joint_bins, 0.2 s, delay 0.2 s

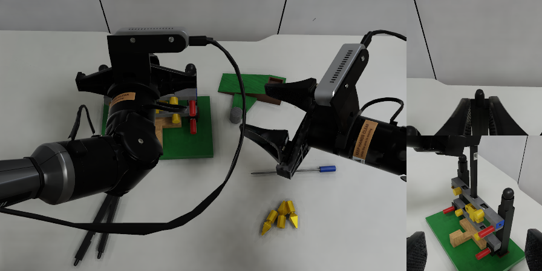R joints 6 83 -31 -73 -53 39, 298 -96 235, 48 83 -28, 87 -50 1, 69. L joints -52 99 -54 -80 -51 51, 392 83 245, 94 5 -33, 5 -100 -1, 12. Camera 11 -14 700, 47 0 -89, 1 -100 0

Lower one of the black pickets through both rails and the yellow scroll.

128 128 128 128 128 128 179 128 130 130 131 127 123 0
